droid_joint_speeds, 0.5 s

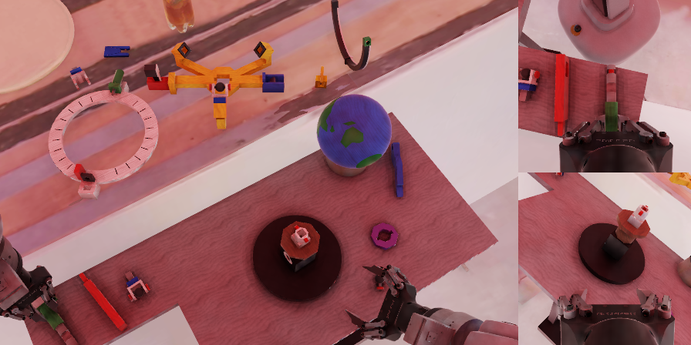R joints 21 33 -107 121 41 -13 12, 376 -91 -48, 43 55 -71, 90 -21 38, 78. L joints 127 -8 -60 -109 13 -19 67, 244 425 -77, -13 -14 -98, -80 60 2, 20. Camera 99 29 882, 45 8 -89, 18 -98 0

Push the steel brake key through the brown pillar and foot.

[0.00, 0.00, 0.00, 0.00, 0.00, 0.00, 0.00, 0.23, 0.04, -0.22, -0.65, -0.20, -0.32, -0.03, 0.66, 1.00]
